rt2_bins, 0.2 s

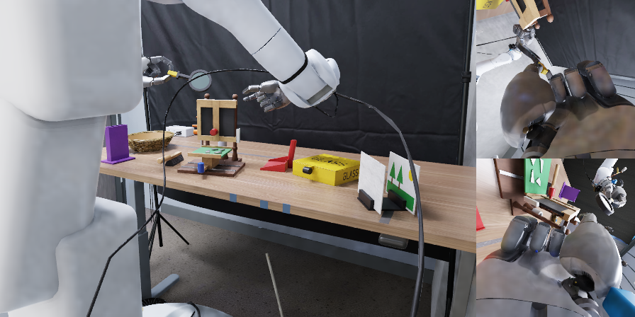R 552 -14 256, -55 80 -25, -77 -37 53, 42, tips -49 -140 237, -46 -189 236, -20 -146 137, 1 -147 132, 19 -153 122. L 425 208 332, 56 -78 -26, 47 4 88, 12, tips -30 159 229, -31 179 230, -8 146 136, 12 148 131, 31 154 121. Camera -554 -615 336, 85 48 -23, 50 -87 1

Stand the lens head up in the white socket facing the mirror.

0 124 133 145 134 127 131 145 128 128 128 128 128 128 128 128 128 128 128 128 128 128 128 131 122 129 126 128 129 255 128 128 128 128 128 128 128 128 128 128 128 128 128 128 128
